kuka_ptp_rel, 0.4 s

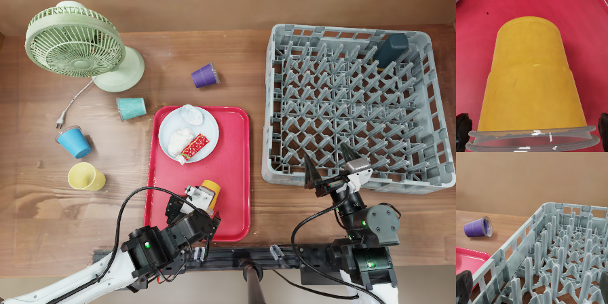R joints 5 2 1 -1 -11 1, 240 -199 190, 96 26 -6, 26 -97 -2, 89. L joints -63 44 12 -28 -18 -27, 137 109 47, 50 -28 -82, -48 -88 1, 93. Camera 65 30 783, 30 0 -96, -2 -100 -1

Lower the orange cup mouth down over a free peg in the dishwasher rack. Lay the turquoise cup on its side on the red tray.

R: PTP_REL {A1 6.49, A2 17.76, A3 14.93, A4 -10.59, A5 -4.15, A6 11.76}
R: GRIP(83.8)
L: PTP_REL {A1 3.23, A2 -17.48, A3 3.80, A4 -10.14, A5 1.40, A6 6.53}
L: GRIP(94.1)
